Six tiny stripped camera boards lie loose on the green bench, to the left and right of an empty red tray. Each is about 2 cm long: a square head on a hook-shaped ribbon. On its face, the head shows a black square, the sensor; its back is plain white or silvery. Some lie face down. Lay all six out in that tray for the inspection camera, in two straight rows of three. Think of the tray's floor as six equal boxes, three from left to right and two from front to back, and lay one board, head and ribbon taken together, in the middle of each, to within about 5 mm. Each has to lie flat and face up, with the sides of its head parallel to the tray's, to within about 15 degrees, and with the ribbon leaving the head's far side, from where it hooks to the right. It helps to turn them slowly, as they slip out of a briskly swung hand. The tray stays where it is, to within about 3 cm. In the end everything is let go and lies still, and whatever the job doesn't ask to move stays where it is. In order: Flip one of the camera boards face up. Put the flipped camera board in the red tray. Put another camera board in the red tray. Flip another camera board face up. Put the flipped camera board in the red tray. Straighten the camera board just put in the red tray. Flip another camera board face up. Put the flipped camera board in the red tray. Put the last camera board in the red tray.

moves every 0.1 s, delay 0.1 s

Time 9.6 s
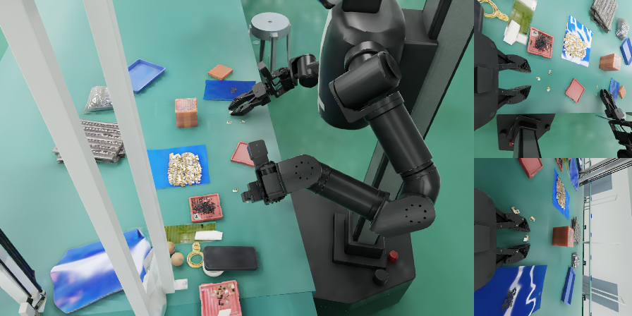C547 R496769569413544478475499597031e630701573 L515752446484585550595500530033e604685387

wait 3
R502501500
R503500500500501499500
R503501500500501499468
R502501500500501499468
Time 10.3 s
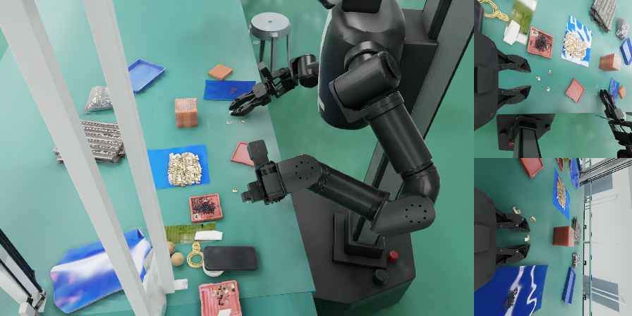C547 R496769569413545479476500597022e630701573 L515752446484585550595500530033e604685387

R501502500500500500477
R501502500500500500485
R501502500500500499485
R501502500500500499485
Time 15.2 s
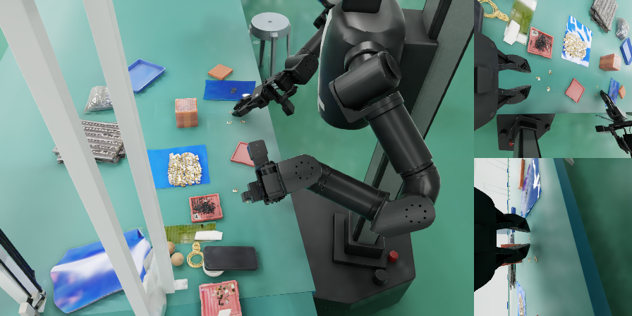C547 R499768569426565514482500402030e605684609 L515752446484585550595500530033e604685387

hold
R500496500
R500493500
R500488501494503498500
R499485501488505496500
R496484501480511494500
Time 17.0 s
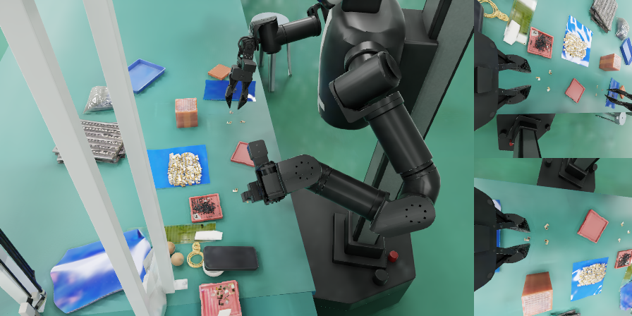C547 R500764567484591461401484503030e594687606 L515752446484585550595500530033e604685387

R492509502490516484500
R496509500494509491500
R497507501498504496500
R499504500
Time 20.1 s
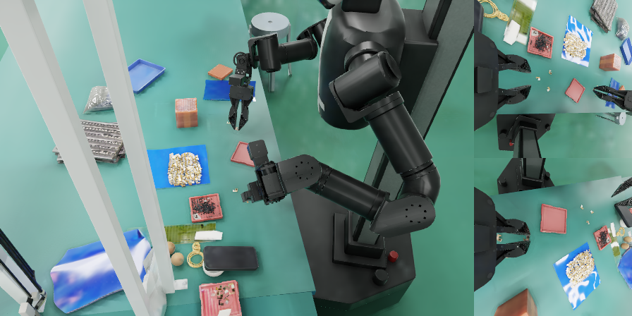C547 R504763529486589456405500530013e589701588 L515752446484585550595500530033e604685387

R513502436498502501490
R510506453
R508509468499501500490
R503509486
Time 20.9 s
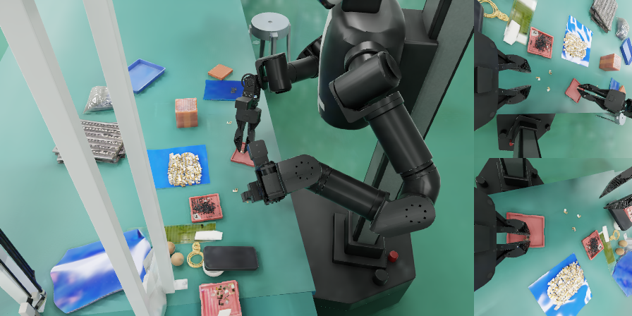C547 R508768509483588456406499533013e589707575 L515752446484585550595500530033e604685387

hold
R500499498
R500499498
hold
hold
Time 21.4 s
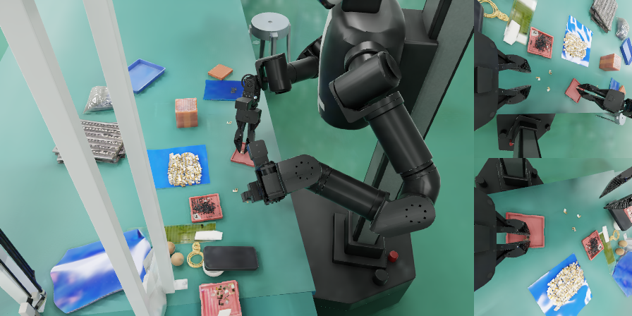C547 R508768509483588456406499533013e589707575 L515752446484585550595500530033e604685387

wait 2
R500499499
R499497499
R499498499
R497499499
R497500499
R498501500
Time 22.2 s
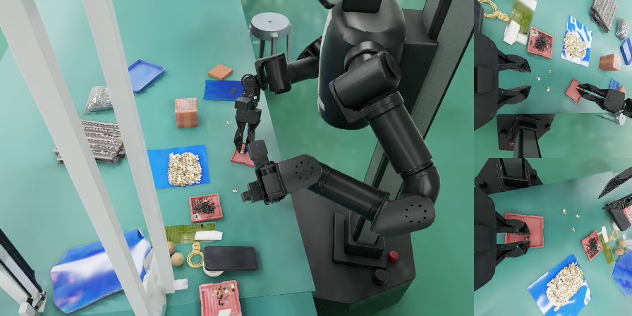C547 R508768508484588456406500533013e589707575 L515752446484585550595500530033e604685387

hold
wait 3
R499500500500500500514
R499500500500500500512
R499499500500500500510
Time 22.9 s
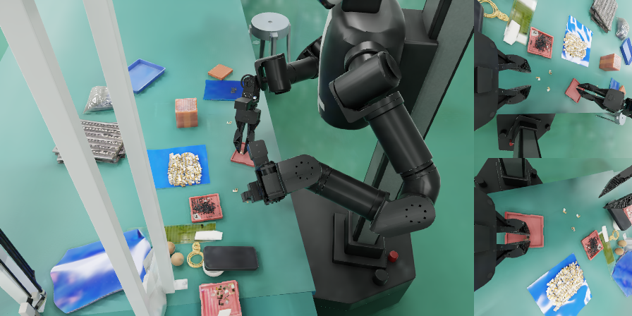C547 R507768508484588456406499533021e588707575 L515752446484585550595500530033e604685387

hold
hold
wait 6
R500497500
R500495501
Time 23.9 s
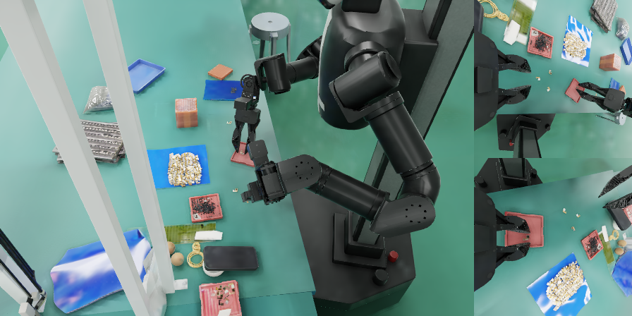C547 R507767508484588456406500534024e588706576 L515752446484585550595500530033e604685387

R500490508504494503507
R500487516507490505507
R498488529513482508505
R499492539518475510500
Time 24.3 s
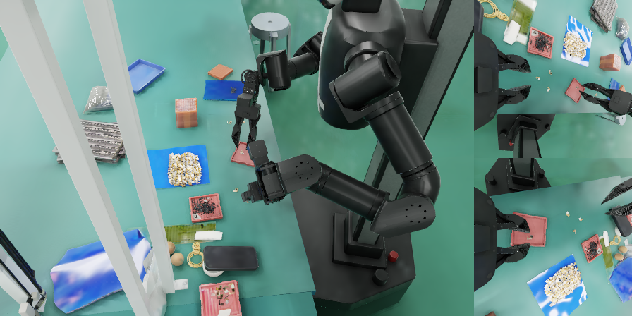C547 R508763514485591462402491519030e585702583 L515752446484585550595500530033e604685387

R499496546520471509500
R500499547521469508500
R498500550522469507500
R500500549522469505500
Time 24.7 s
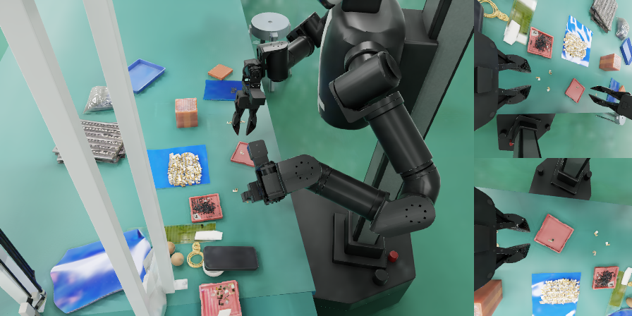C547 R508762532486598483406481470030e580692597 L515752446484585550595500530033e604685387

R499503549521469503500
R498506549521469501500
R498509543517476499500
R498511534513481499500
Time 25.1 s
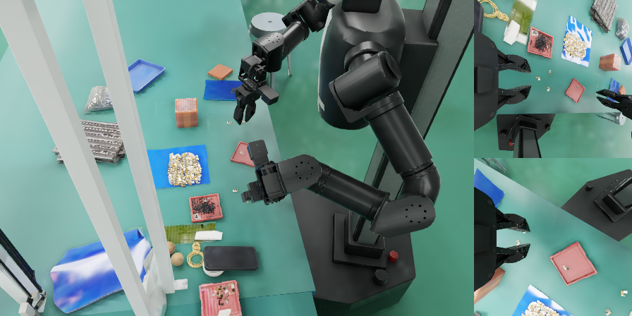C547 R508764549487599504429494430030e576683606 L515752446484585550595500530033e604685387

R499510521508489499500
R499508511504496500500
R499504504
R500502501
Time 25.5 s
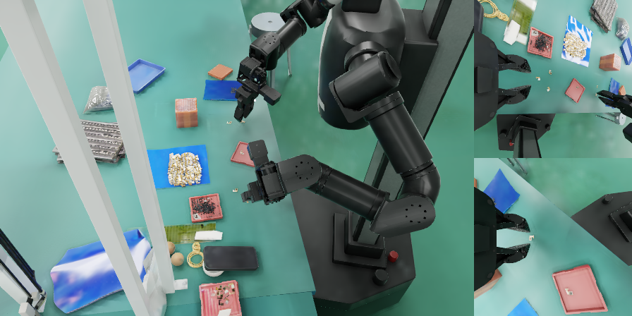C547 R508767555487599511436499423030e575681607 L515752446484585550595500530033e604685387

hold
hold
R499504500500498500500
R499507500500496500500
R499506501
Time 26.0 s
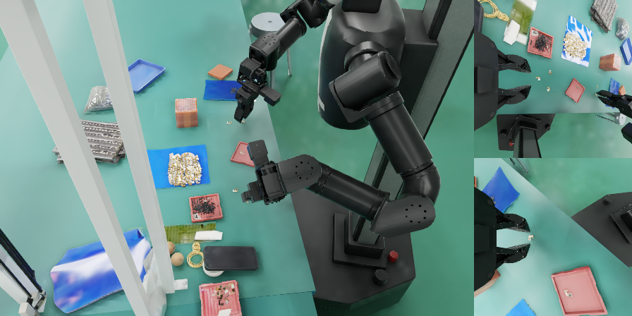C547 R508768555486599510438499421030e575681607 L515752446484585550595500530033e604685387

R499504501
R500502500500500500469
R500502500500500500469
R500501500500500500478
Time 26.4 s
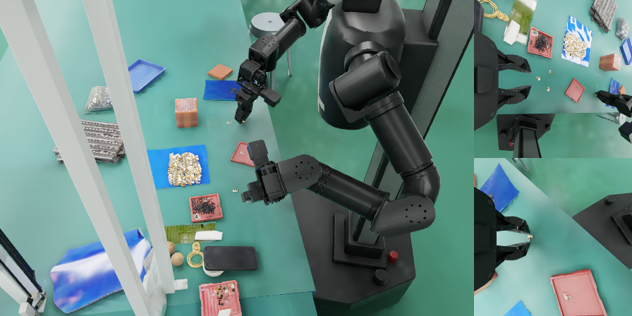C547 R508769555486598510439499421013e574681607 L515752446484585550595500530033e604685387

R501501500500500499488
R501501501500500499488
R501501501500500500488
hold
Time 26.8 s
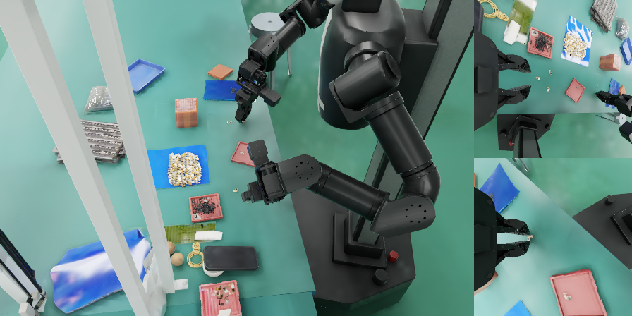C547 R507769555486599510439499421013e574681607 L515752446484585550595500530033e604685387

R502501501
R502501500
R502501500
R502501500
R502497500
R502493500
R500486494500492499490
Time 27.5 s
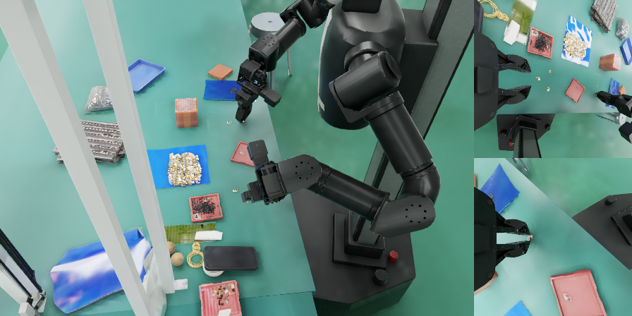C547 R508769555487599510439500421013e574680607 L515752446484585550595500530033e604685387

R498481489499485498490
R495481482498475498490
R496485477498467499490
R496491474498463500490
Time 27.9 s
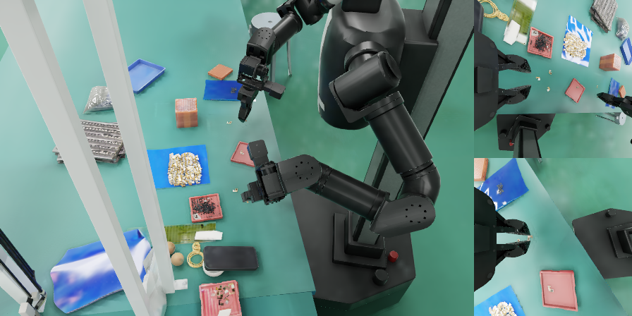C547 R509763548488599504470500404013e569677607 L515752446484585550595500530033e604685387

R496496473497462500490
R495498474497462501490
R495497475498462502490
R496497473498461503490
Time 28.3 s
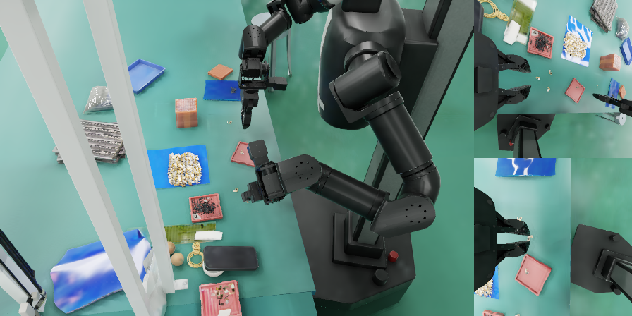C547 R510763536489599492527495404013e559674603 L515752446484585550595500530033e604685387

R495497472497461504490
R496496472497462505490
R497496472497462506490
R499498471496463507490
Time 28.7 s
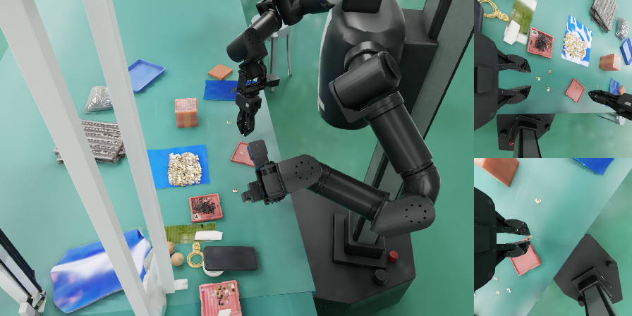C547 R510763525491598482574494433013e550671597 L515752446484585550595500530033e604685387

R499501473496466508490
R501505481498475506490
R502508489499483504490e490487498
R500507495500492502490
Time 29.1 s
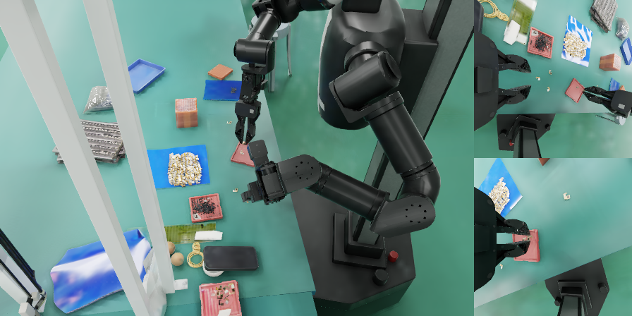C547 R510765516491596474594499465013e546668595 L515752446484585550595500530033e604685387

R500505500501497501490
R498503499
R498503500
R498502499
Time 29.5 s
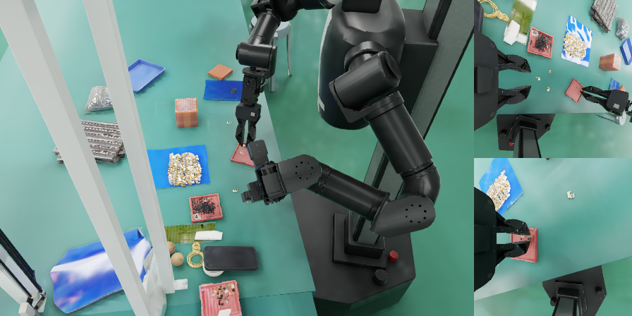C547 R510767517491596474594500467013e545667594 L515752446484585550595500530033e604685387

hold
hold
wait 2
R500499499500500500514
R500499500500500500513
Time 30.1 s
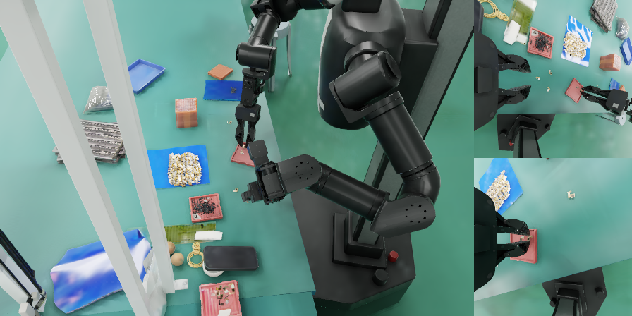C547 R510768516491596474595500467013e545667594 L515752446484585550595500530033e604685387

R500499500500500500510
hold
hold
hold
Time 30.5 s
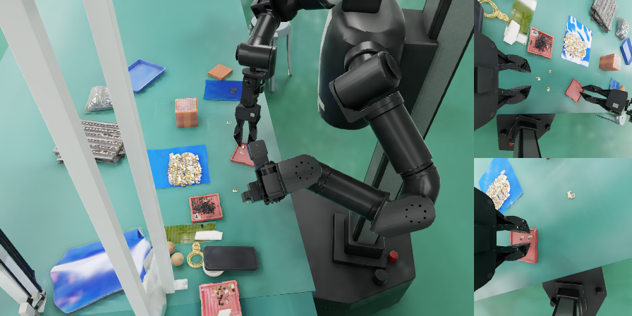C547 R510767516491596474595500467023e545667594 L515752446484585550595500530033e604685387

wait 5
R499497500
R499494501
R496490506500507497507
R495487512501513495507
R489489521502524491506
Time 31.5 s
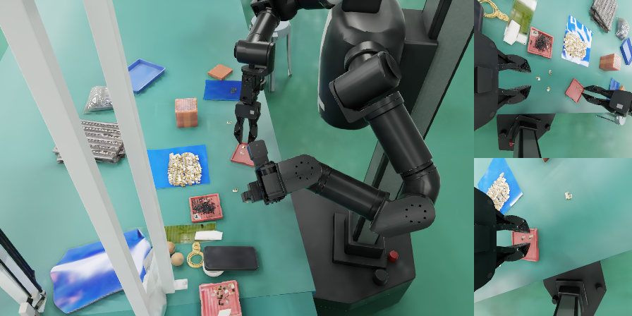C547 R509764519493597476591497459028e545667594 L515752446484585550595500530033e604685387

R487493528503533487500
R483497533504539485500
R484500534505541485500e496497497
R485502537507541486500e495491501
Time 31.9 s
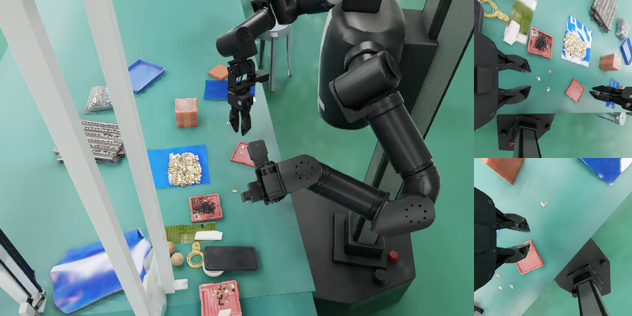C547 R505761530503598482556484419031e546669593 L515752446484585550595500530033e604685387

R484502542510540487500
R485505541510540488500
R486508540511540489500
R490512534510533491500
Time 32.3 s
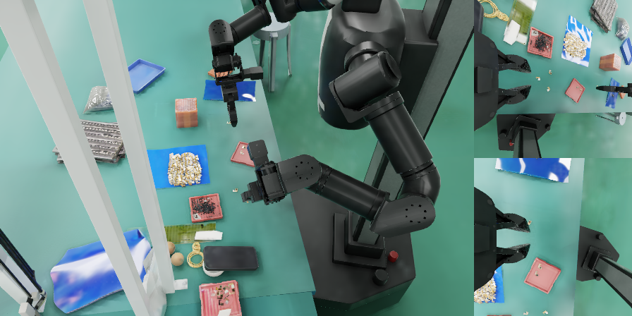C547 R498762546512599491500491400031e545668593 L515752446484585550595500530033e604685387

R494514526508525493500
R499514515505514496500
R501511506502506498500
R501506501
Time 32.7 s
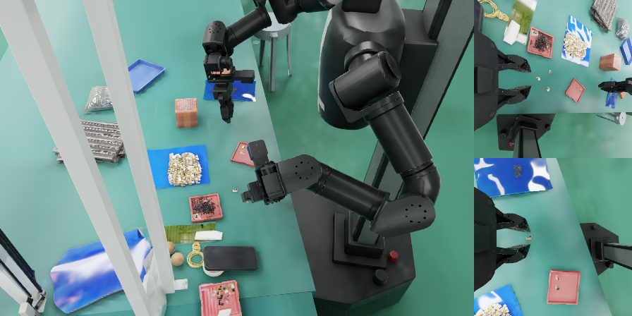C547 R496766553517599495476499403031e545669593 L515752446484585550595500530033e604685387

R501503500
R501502500
R501502500
R501502500
R501502500
hold
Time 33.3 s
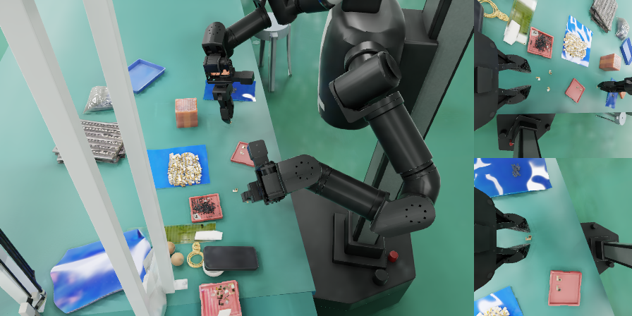C547 R496767553517598495475500403031e545669593 L515752446484585550595500530033e604685387

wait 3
R500503500
R501506500
R501506500
R500505500
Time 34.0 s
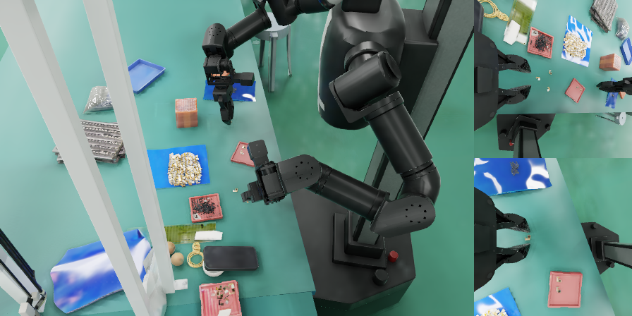C547 R497769553517598495475500403031e545670592 L515752446484585550595500530033e604685387

R500503500500500500469
R500502501500500500469
R500501501500500500478
R500501501501500500487
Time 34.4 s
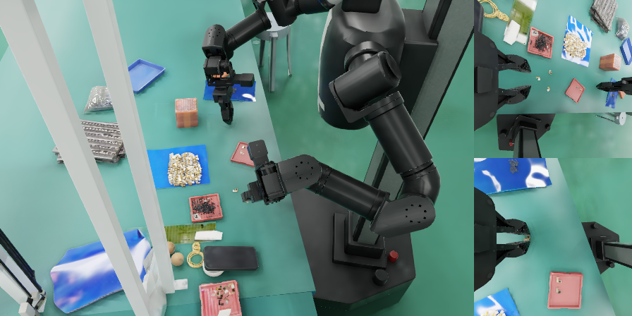C547 R496769553517598495475499403013e545670591 L515752446484585550595500530033e604685387

R501501501501500500487
R501501501500500500487
hold
hold
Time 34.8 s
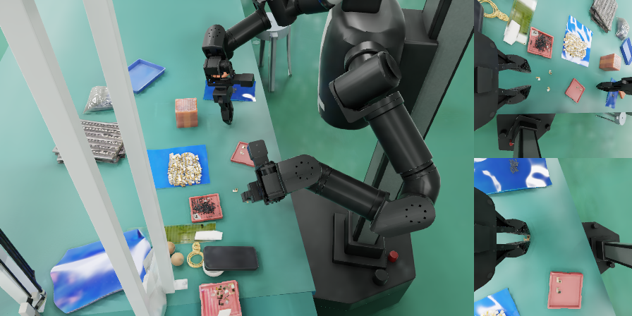C547 R496769553517598495476499403013e545670592 L515752446484585550595500530033e604685387

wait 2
R501497501
R501493501501501500490
R503486494500507501490
R505481488499513502490
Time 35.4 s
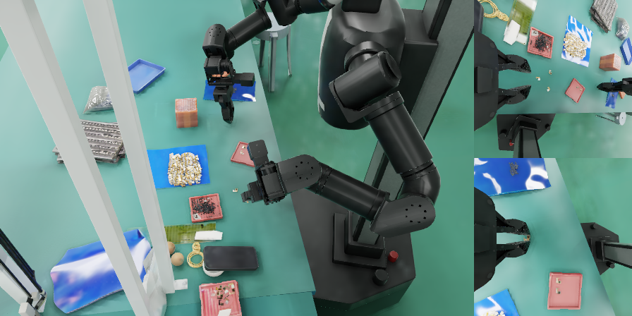C547 R497767553516599496471501404013e548670595 L515752446484585550595500530033e604685387

R512483479498522502490
R517488472497528503490
R523493467495530502490
R523496467495532501490
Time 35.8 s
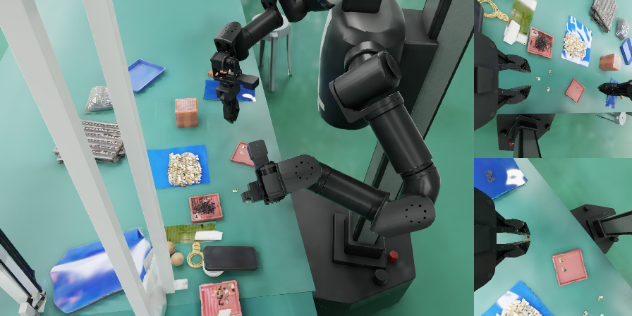C547 R501762544509599488436496423013e558674602 L515752446484585550595500530033e604685387

R522498466494533500490
R522498466494532500490e528526497
R522499467493532499490e527529491
R523498464492532498490
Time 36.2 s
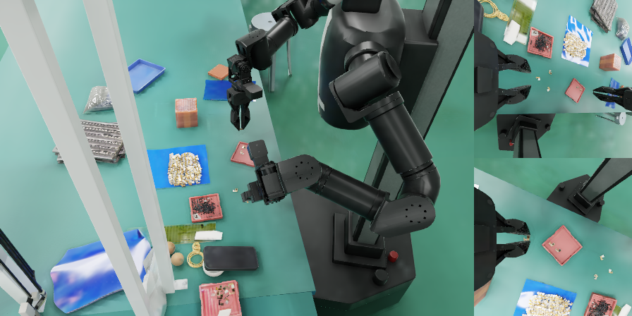C547 R509762532500598479407492464013e569682602 L515752446484585550595500530033e604685387

R522498465491532497490
R521497464490532497490
R520501467491530496490
R519502468490528496490
